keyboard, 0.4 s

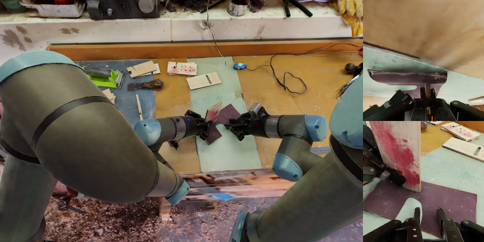R 208 727 392, -57 71 42, 60 0 80, 28. L 119 716 392, 69 58 44, -54 0 84, 7. Camera 742, 2 87 49, 100 -2 0

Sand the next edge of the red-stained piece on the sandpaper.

L> d2 r22 w1 k7 j10 x7
